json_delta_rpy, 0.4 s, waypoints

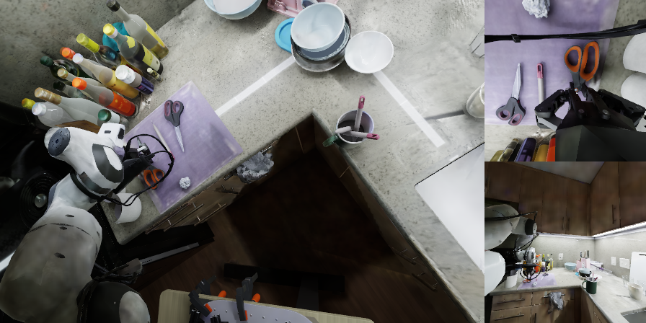R 570 367 16, 0 -1 -100, -64 77 0, 23. Camera 450 -201 852, 14 26 -96, 3 -97 -26

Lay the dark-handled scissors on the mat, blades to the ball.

{"arm": {"position": {"x": 3.2, "y": -6.4, "z": 47.1}, "rotation": {"roll": 0.3, "pitch": 0.2, "yaw": 5.8}, "grip": 0.00}}
